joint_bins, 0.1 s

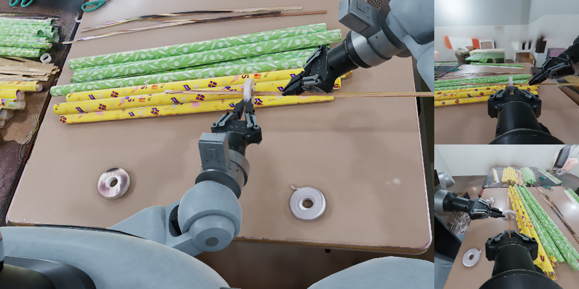R joints -24 46 -16 84 18 -19 -72, 493 -102 160, 3 75 -66, 100 -4 0, 6. L joints 60 -75 29 -113 -34 23 -69, 473 -28 160, 94 -3 -35, -4 -100 -2, 11. Camera -4 -202 845, 46 27 -84, 13 -96 -24

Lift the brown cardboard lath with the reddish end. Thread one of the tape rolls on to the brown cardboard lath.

128 128 128 128 128 128 128 0 127 124 130 131 129 128 128 0
